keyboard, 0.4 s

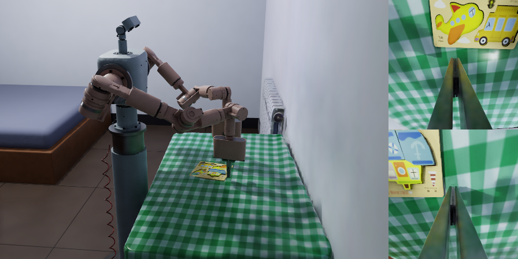R 165 834 1664, 1 100 -1, 94 -2 -34, 0. L 165 809 1861, 1 100 -1, -95 1 31, 0. Camera 869, 0 34 94, 100 0 0

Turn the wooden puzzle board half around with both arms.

R> d1 r1 L> a18 f7 w1 i1
